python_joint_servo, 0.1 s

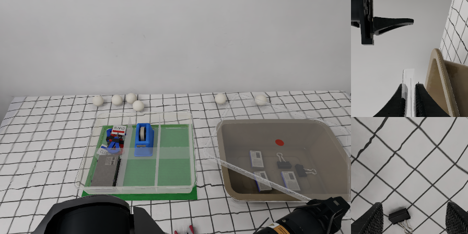R joints -42 89 -60 0 65 -1, 205 -482 127, 0 0 -100, -67 -74 0, 50. L joints -78 129 -71 -16 -52 98, 170 -271 132, 43 -90 -7, -5 5 -100, 6. Camera 13 18 546, 69 2 -73, 0 -100 -3
right.servo_j([-0.737, 1.550, -1.047, 0.008, 1.133, -0.015])
right.gripper.move(0.050)
left.servo_j([-1.359, 2.250, -1.233, -0.283, -0.911, 1.704])
left.gripper.move(0.006)

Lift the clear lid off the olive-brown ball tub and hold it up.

left.servo_j([-1.358, 2.231, -1.236, -0.275, -0.952, 1.724])
left.gripper.move(0.000)
